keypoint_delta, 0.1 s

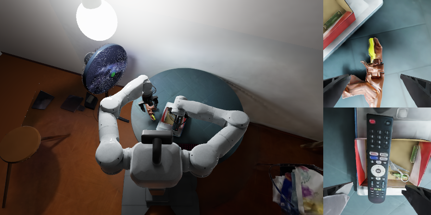R 145 1163 582, 8 96 25, -95 0 31, 75. L -65 1234 662, 11 97 -24, -91 0 -42, 74. Camera 1305, 2 88 48, 100 -2 0

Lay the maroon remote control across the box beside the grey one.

R502501497503503494495501499 L500500500496500498504500502
